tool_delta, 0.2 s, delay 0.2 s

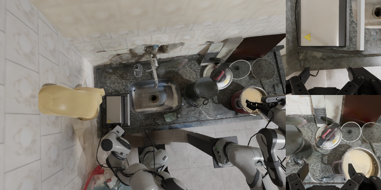R 688 1024 110, -2 87 49, 99 -3 10, 88. L -202 1294 -106, 0 99 13, 100 -1 4, 88. Camera 1440, 0 99 14, 100 0 0

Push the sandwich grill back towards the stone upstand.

L498488503501497501499
